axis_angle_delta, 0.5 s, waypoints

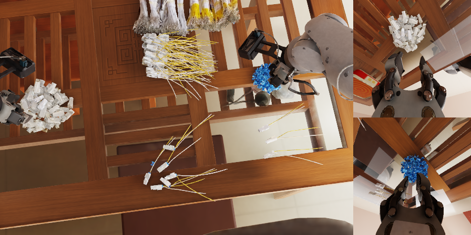R 558 -256 37, 12 14 -98, 74 -67 0, 20. L 504 366 133, 16 -14 -98, -64 -76 0, 40. Camera 193 41 979, 29 -3 -96, -12 -99 0

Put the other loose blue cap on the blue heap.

right position: -2.6 4.9 2.4; rotation: 0.67 -0.74 -0.06 0.4; gripper: 2.2
left position: 0.0 0.0 0.0; rotation: -0.70 -0.28 0.66 0.2; gripper: 4.0
